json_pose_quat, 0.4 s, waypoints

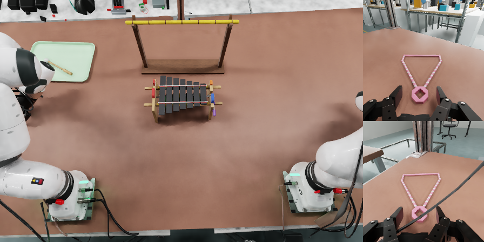R 164 -970 32, -71 -42 -57, -51 86 -1, 67. L 343 876 27, -52 70 -49, 80 60 0, 68. Camera -90 16 1039, 36 1 -93, -3 -100 -2
{"right": {"position": [0.164, -0.970, 0.032], "rotation": [0.447, 0.230, -0.855, 0.126], "gripper": 0.067}, "left": {"position": [0.343, 0.876, 0.027], "rotation": [0.451, -0.385, -0.773, -0.226], "gripper": 0.068}}

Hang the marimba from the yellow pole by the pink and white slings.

{"right": {"position": [0.159, -0.974, 0.021], "rotation": [0.452, 0.233, -0.851, 0.130], "gripper": 0.068}, "left": {"position": [0.341, 0.879, 0.018], "rotation": [0.452, -0.382, -0.775, -0.223]}}
